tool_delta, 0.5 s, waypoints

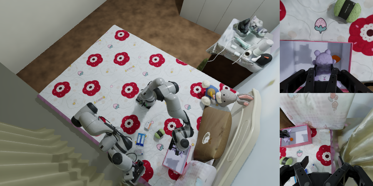R -3 1297 -97, 39 88 -29, -61 1 -80, 90. L 368 1560 86, 5 100 -6, 42 4 91, 40. Camera 1729, 0 91 41, 100 0 0

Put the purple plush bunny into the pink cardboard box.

L503491550501500504461
